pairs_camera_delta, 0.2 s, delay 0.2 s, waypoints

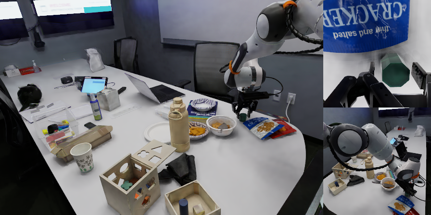R 471 53 1138, 9 90 43, -99 11 -2, 59. Camera 613, -10 -90 -43

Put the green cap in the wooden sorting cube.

position x=-1 y=-1 z=-1 rotation rx=-0.1 ry=+0.0 rz=-0.6 grip=-44
